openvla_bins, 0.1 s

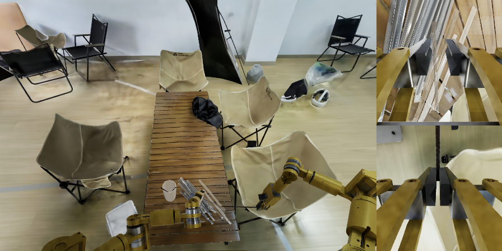R 420 487 1151, -12 70 71, 7 -70 71, 4. L 81 457 1241, 17 26 95, 42 -89 17, 20. Camera 1252, 2 -70 -71

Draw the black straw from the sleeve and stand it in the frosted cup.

128 128 128 128 128 128 0 128 128 128 128 128 128 60
